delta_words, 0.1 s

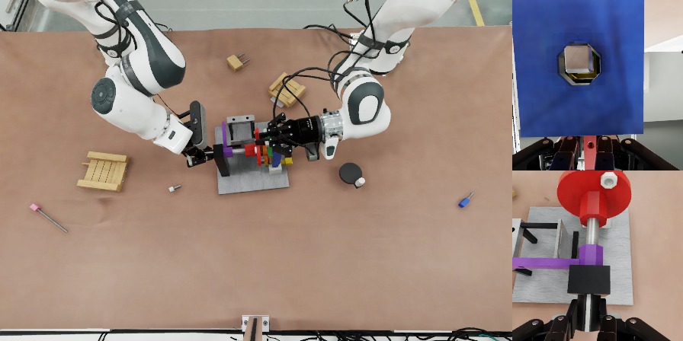R -163 755 334, 41 91 5, 14 0 -99, 27. L -5 691 349, -99 9 -14, 13 -3 -99, 17. Camera 932, -2 94 34, 100 2 0

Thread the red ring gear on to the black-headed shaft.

R right 3 up 1 near 1 tipaway 0 close 27 L right 10 away 2 tipleft 1 close 17
